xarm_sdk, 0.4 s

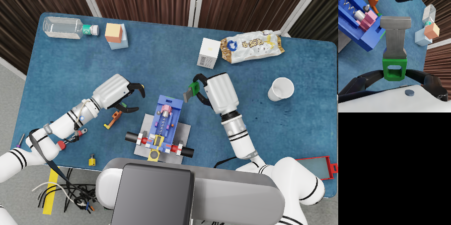R 491 -66 178, 24 71 -67, 74 31 59, 31, tips -10 73 129, -9 127 135, -15 88 81, -33 87 76, -52 92 73. L 423 102 159, -13 -78 -62, 89 -36 27, 33, tips -7 70 138, -6 126 145, 6 89 89, 23 90 84, 42 97 82. Camera 197 -20 1105, 21 3 -98, 13 -99 0
right.set_servo_cartesian([490.5, -66.2, 177.7, 138.3, -26.6, 134.7])
right.set_gripper_position(258)
right.move_thumb(-9.8, 73.4, 129.3)
right.move_index(-8.5, 126.9, 135.3)
right.move_middle(-15.0, 88.0, 80.8)
right.move_ring(-32.8, 87.3, 75.8)
right.move_little(-51.9, 92.3, 72.8)
left.set_servo_cartesian([423.4, 101.7, 159.4, 156.7, 47.6, 50.5])
left.set_gripper_position(273)
left.move_thumb(-7.2, 70.4, 137.9)
left.move_index(-5.7, 125.5, 144.8)
left.move_middle(5.6, 88.9, 88.8)
left.move_ring(23.4, 89.9, 84.1)
left.move_little(41.9, 96.8, 81.7)

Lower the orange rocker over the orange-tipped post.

right.set_servo_cartesian([498.2, -58.9, 173.1, 142.4, -20.0, 137.7])
right.set_gripper_position(0)
right.move_index(-8.5, 126.7, 135.3)
right.move_ring(-32.8, 87.3, 75.9)
left.set_servo_cartesian([419.3, 145.5, 130.2, 165.4, 45.2, 54.8])
left.set_gripper_position(324)
left.move_index(-5.6, 124.7, 144.5)
